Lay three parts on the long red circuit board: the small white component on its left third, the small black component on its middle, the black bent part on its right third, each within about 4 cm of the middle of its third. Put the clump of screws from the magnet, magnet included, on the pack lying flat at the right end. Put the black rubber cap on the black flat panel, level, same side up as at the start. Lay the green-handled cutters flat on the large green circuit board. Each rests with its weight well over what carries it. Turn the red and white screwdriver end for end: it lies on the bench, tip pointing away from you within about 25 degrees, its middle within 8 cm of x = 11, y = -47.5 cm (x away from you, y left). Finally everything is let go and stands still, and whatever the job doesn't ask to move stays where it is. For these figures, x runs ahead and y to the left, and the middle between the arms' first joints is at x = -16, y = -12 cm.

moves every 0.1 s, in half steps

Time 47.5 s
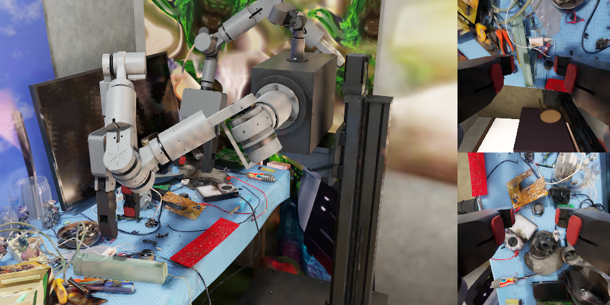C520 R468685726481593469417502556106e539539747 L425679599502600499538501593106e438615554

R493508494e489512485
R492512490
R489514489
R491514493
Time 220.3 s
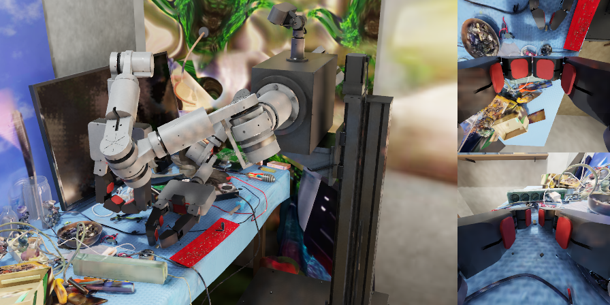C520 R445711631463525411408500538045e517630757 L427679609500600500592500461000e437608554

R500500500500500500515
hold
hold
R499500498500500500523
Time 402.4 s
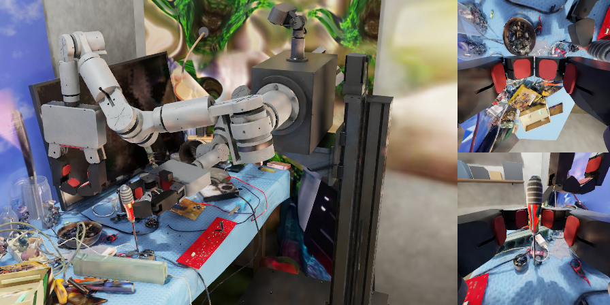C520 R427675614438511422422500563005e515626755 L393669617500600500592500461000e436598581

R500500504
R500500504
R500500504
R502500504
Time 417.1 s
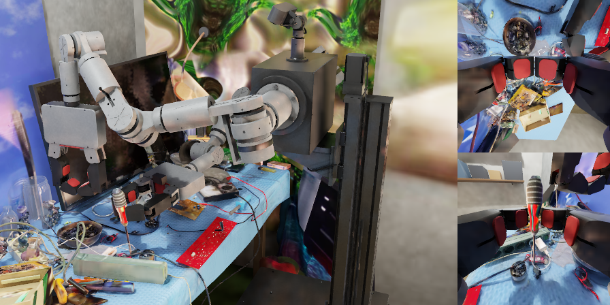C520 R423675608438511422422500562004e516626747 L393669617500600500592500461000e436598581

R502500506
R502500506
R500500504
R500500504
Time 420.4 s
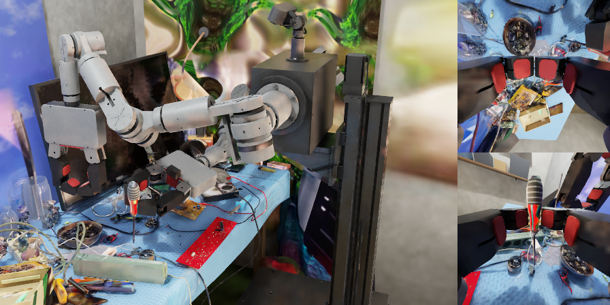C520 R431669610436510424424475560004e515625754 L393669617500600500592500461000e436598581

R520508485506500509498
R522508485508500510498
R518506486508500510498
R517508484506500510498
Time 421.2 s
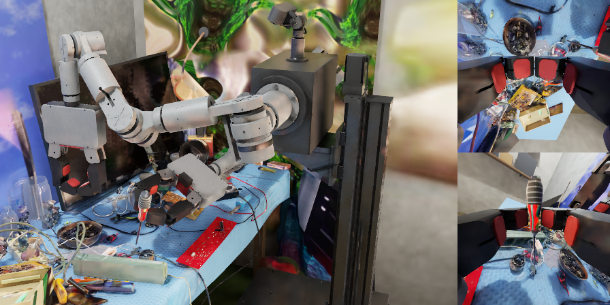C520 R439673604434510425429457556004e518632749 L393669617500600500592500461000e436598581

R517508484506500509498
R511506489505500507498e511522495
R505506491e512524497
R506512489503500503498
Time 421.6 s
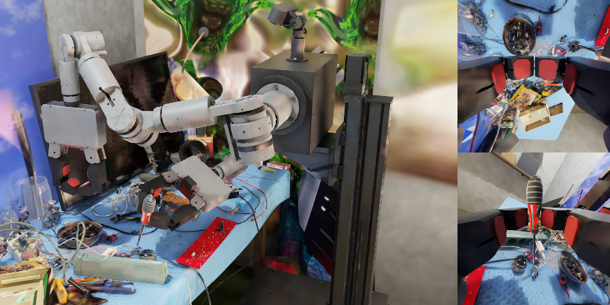C520 R441674602434510426431452555004e520635747 L393669617500600500592500461000e436598581

R504512490504500505498
R503508490
R503506492502500504498e512520497
R504506494e514524498
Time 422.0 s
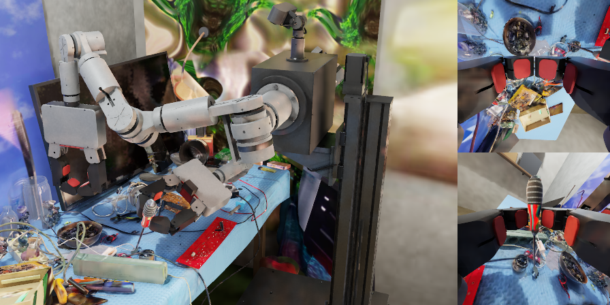C520 R442676600434509426433450554004e522638745 L393669617500600500592500461000e436598581

R504508494503500503498
R501508493
R500506494
R502504495501500502498
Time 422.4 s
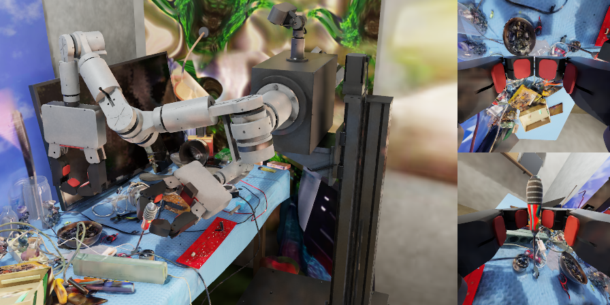C520 R442677599433509426434448553004e523639744 L393669617500600500592500461000e436598581

R501504497e509514501
R499506498e509516501
R499506498
R498506496
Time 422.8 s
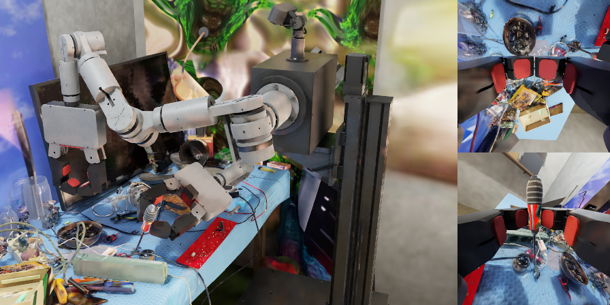C520 R442679598433509426434447553004e524641744 L393669617500600500592500461000e436598581

hold
hold
R500502500
R499504498
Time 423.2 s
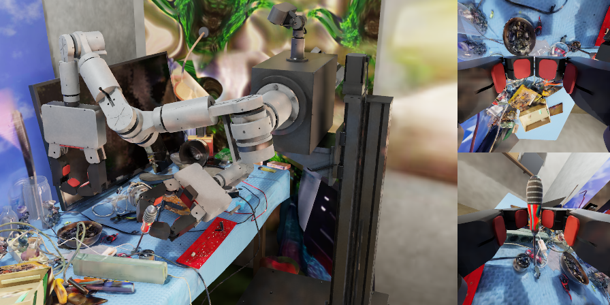C520 R441679598433509426434447553004e524642743 L393669617500600500592500461000e436598581

R497506499
R499504498
R499504498
R497504499
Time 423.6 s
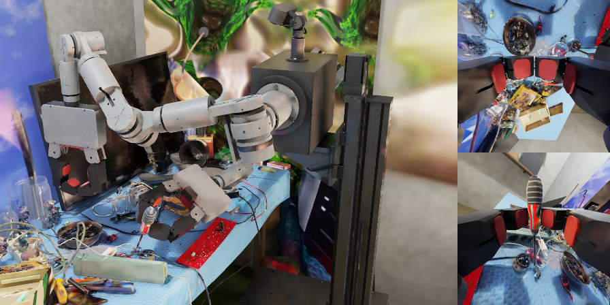C520 R441680598433509426434447553004e525642743 L393669617500600500592500461000e436598581

R498504501
R497504499
hold
hold
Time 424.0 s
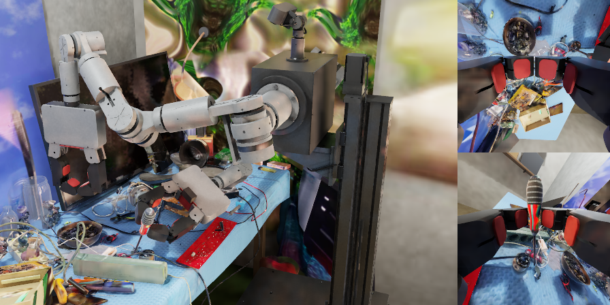C520 R440681598433509426434447553004e525642742 L393669617500600500592500461000e436598581

hold
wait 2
R497504497
R493506492
R493504494
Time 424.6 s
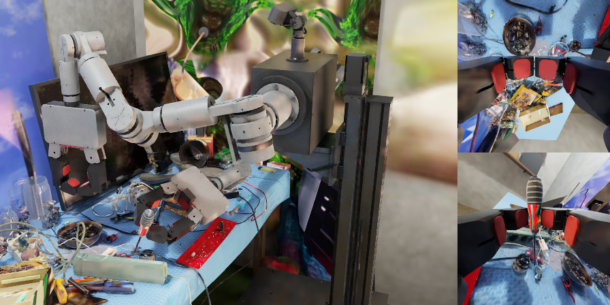C520 R440681597433509426434447553003e526644742 L393669617500600500592500461000e436598581

R499502503
R502502510
R501502513
R500502511e488486507
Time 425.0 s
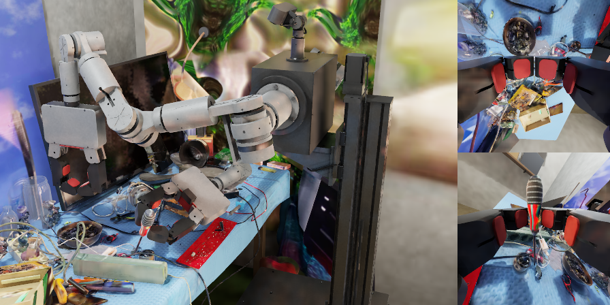C520 R440682598433509426434447553003e527646743 L393669617500600500592500461000e436598581

R501500508e487482505
R501498508
R503500507
R503502507
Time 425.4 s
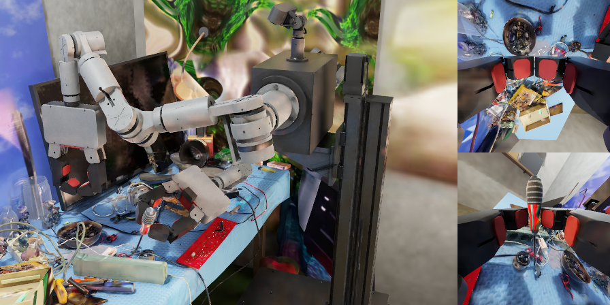C520 R441681600433509426434447553003e526644744 L393669617500600500592500461000e436598581

R502500506
R502500506
R500500506
R500500506
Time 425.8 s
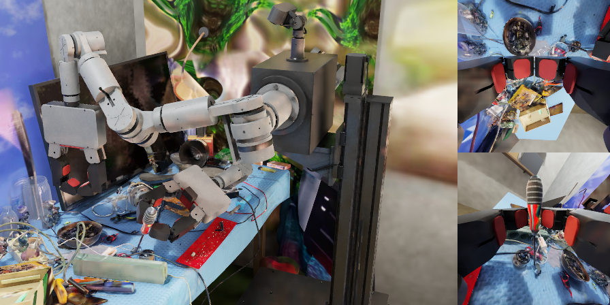C520 R441681601434509426434447553003e526644745 L393669617500600500592500461000e436598581

R502500506
R502500504
R500500504e494492500
R500500504
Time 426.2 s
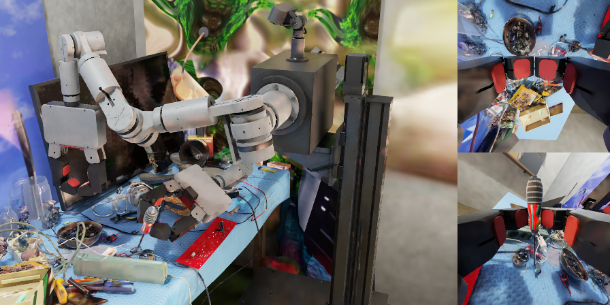C520 R441681602433509426434447553003e525643746 L393669617500600500592500461000e436598581

R500500504
R502500504
R502500506
R502502506
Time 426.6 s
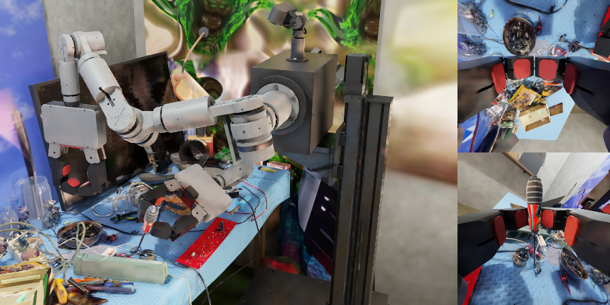C520 R442681602433509426434447553003e525643747 L393669617500600500592500461000e436598581

hold
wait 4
R501500493
R501498487
R502498488
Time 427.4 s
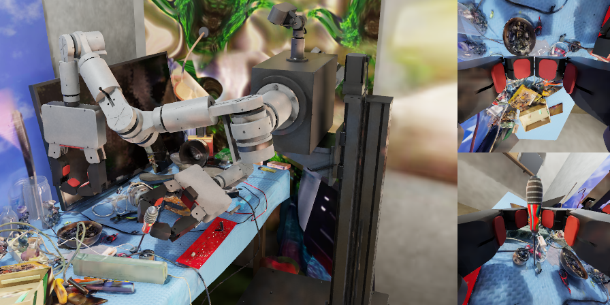C520 R442681602433509426434447553003e525643746 L393669617500600500592500461000e436598581

R498500490
R493502492
R493500492
R497500499
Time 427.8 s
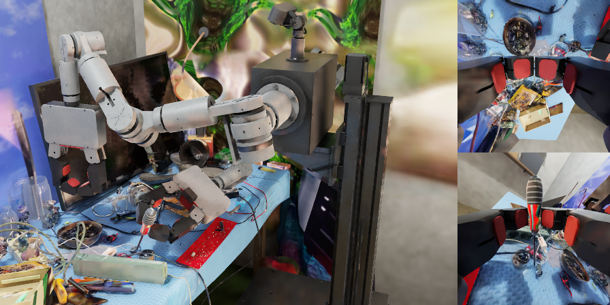C520 R441682600433509426434447553003e525643745 L393669617500600500592500461000e436598581

R498500505
R499500507
R499500507
R499500507
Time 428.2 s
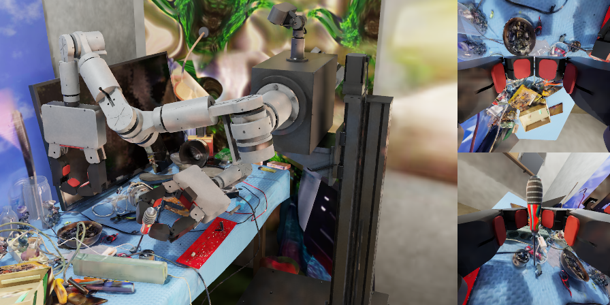C520 R441682601434509426434447553003e525643745 L393669617500600500592500461000e436598581

R498500505
R500500504
R500500506
R500500506
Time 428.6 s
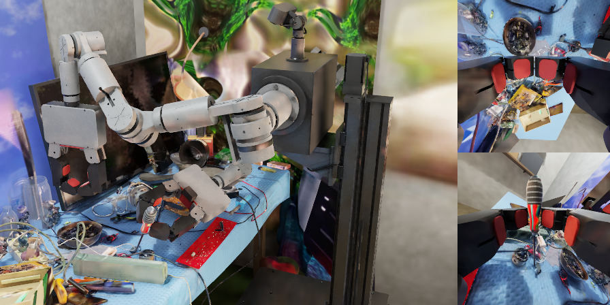C520 R441682602434509426434447553003e525643746 L393669617500600500592500461000e436598581

R500500504
R500500504
R500500504
R500500504
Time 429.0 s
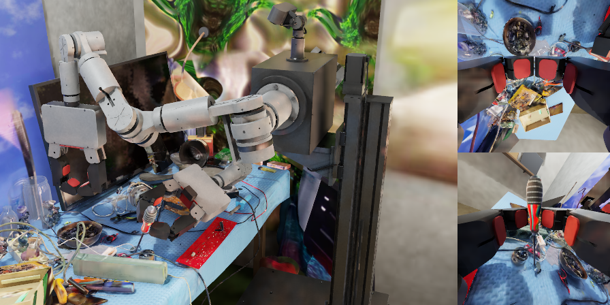C520 R441682603434509426434447553003e524643747 L393669617500600500592500461000e436598581

R500500504
R500500504
R498500505
R498500505
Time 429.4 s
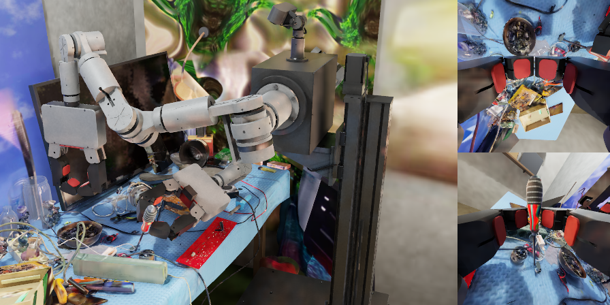C520 R441681604434509426434447553003e524642748 L393669617500600500592500461000e436598581

R500500504
hold
hold
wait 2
R500500504
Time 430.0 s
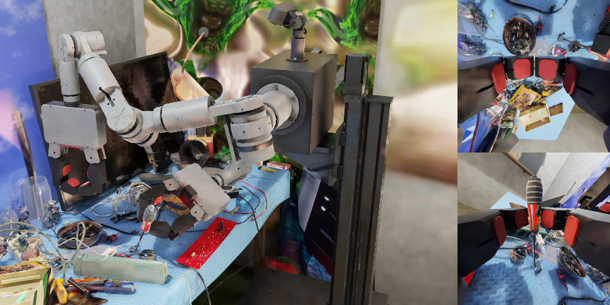C520 R441681604434509426434447553003e524642749 L393669617500600500592500461000e436598581

R502500506
R502502506
R500500506
R500500504
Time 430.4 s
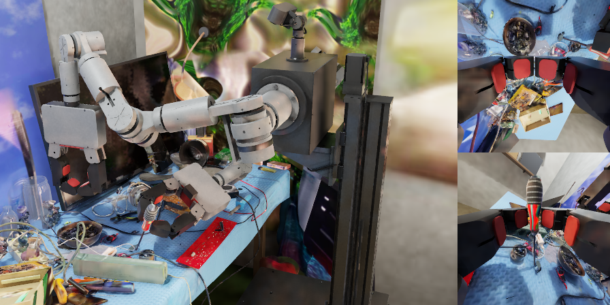C520 R441681606434509426434447553003e524643750 L393669617500600500592500461000e436598581

R502500504
R502500504
R502500504
R502500504
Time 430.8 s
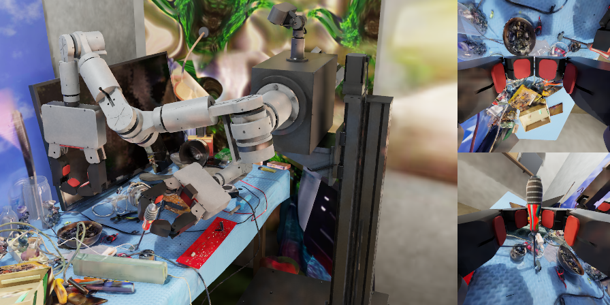C520 R441681606434509426434447553003e524643751 L393669617500600500592500461000e436598581

R502500504
R502500504
R502500506
R502500506
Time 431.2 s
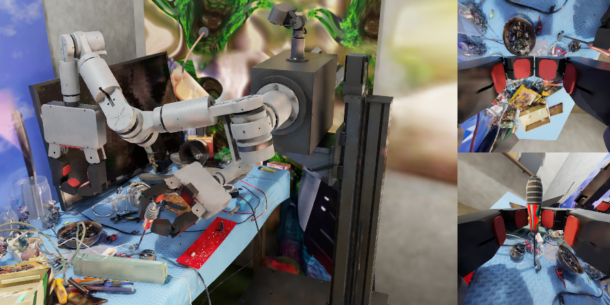C520 R441681607433509426434447553003e524643752 L393669617500600500592500461000e436598581

R502502504
hold
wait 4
R493494494496500495498
R488490487492500490498
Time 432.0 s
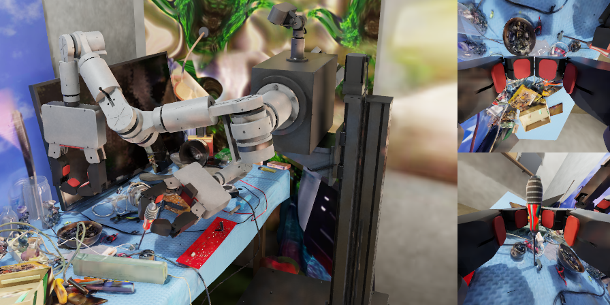C520 R441681608434509426432450554003e524642752 L393669617500600500592500461000e436598581

R481488495490500487498
R478488500490500487498
R482490503491500489498
R483492505492500490498e486476502
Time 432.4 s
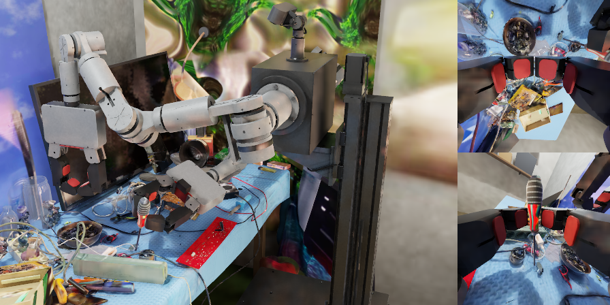C520 R437679608434510425429460558003e522640752 L393669617500600500592500461000e436598581

R483494505492500490498e485472500
R483494505493500492498
R485494506494500491498
R487496505495498493498
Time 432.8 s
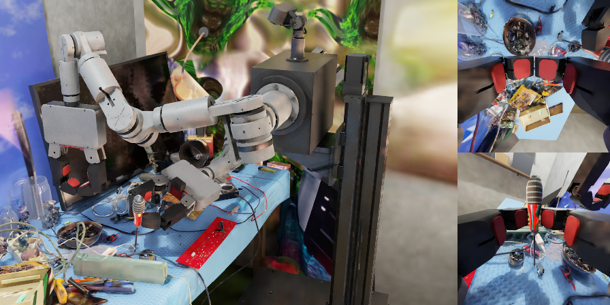C520 R433678608435510425426468559003e520636752 L393669617500600500592500461000e436598581

R487498505495500493498
R489496505496500495498
R491496504496500495498e491480499
R491498506496500495498e490480497
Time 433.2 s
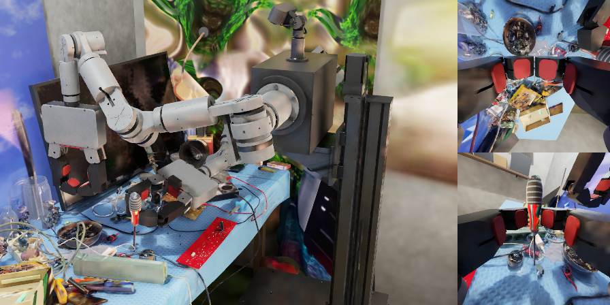C520 R431677610436510424425473560003e519634753 L393669617500600500592500461000e436598581

R493498503
R494498502
R494498502499500498498
R494498502498500496498
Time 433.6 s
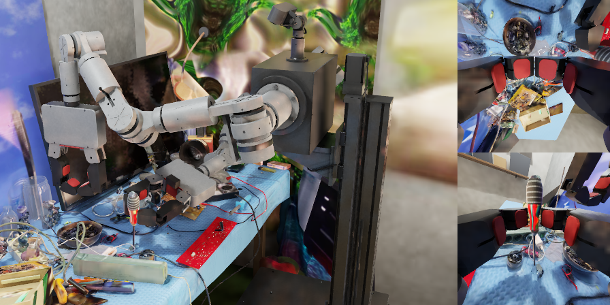C520 R430677610436511424424475560003e518633753 L393669617500600500592500461000e436598581

R494498502
R494500502497500499498
R496500502
R496500502e495488498
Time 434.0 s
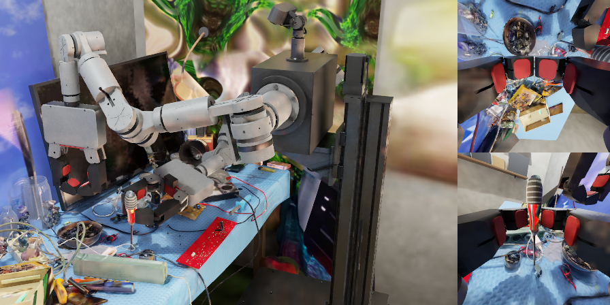C520 R429677611436510424424476561003e518632753 L393669617500600500592500461000e436598581

R496498502499500498498e495486498
R496496502
R494500502
R496500502
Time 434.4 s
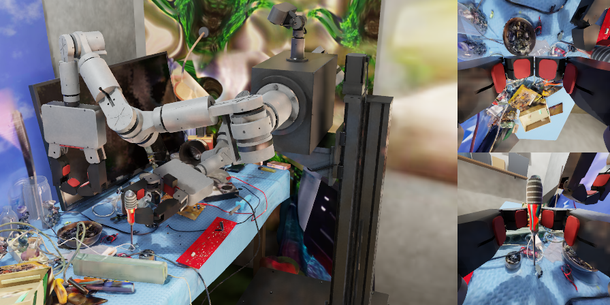C520 R428677611436511424424477561003e517631752 L393669617500600500592500461000e436598581

R494500502499500498498
R496500502
R496500502
R496500502
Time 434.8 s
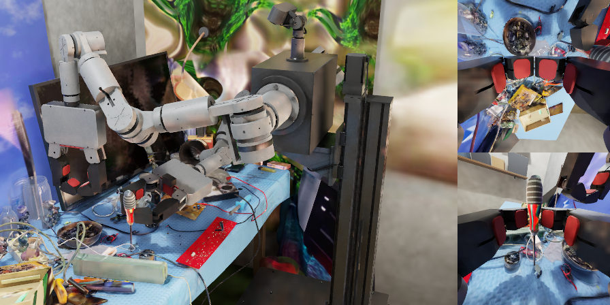C520 R427677611436511424424478561003e517630752 L393669617500600500592500461000e436598581

R496500502499500498498
hold
hold
hold
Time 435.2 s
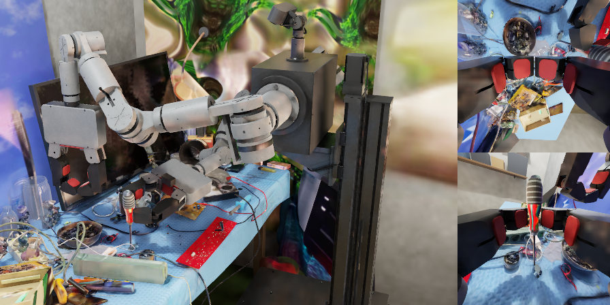C520 R427677612436511424424479561003e517630752 L393669617500600500592500461000e436598581

hold
R494500500
R489498500
R491498499
R498500505
